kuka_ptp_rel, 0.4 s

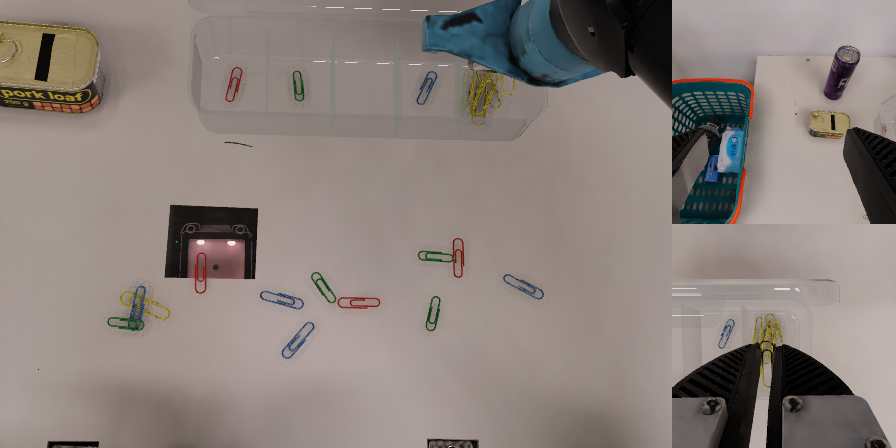R joints 18 91 -62 -11 45 27, 360 -194 91, 38 0 -92, 0 -100 0, 8. L joints -1 42 -69 0 68 0, 213 290 338, 80 0 -60, 1 -100 2, 94. Camera 7 -11 699, 34 -7 -94, -1 -100 7

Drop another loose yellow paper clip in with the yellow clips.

R: PTP_REL {A1 -0.28, A2 2.93, A3 2.27, A4 -1.06, A5 -5.20, A6 1.19}
R: GRIP(4.1)
